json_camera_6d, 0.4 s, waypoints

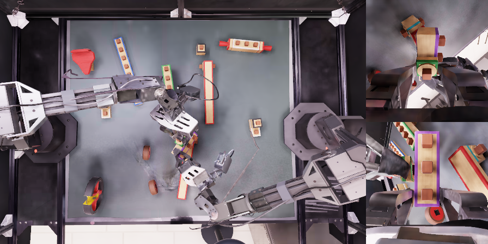R -12 96 736, -46 -66 59, 41 43 80, 31. L -8 56 715, 23 63 74, 76 36 -54, 30. Camera 846, 1 -4 -100
{"right": {"position": [-0.012, 0.096, 0.736], "rotation": [0.786, -0.613, -0.072, 0.411, 0.434, 0.802], "gripper": 0.031}, "left": {"position": [-0.008, 0.056, 0.715], "rotation": [0.606, -0.692, 0.393, 0.761, 0.360, -0.540], "gripper": 0.030}}

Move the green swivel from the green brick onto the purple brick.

{"right": {"position": [-0.018, 0.094, 0.730], "rotation": [0.777, -0.626, -0.065, 0.399, 0.410, 0.820], "gripper": 0.000}, "left": {"position": [-0.007, 0.059, 0.722], "rotation": [0.618, -0.648, 0.445, 0.762, 0.356, -0.541], "gripper": 0.000}}
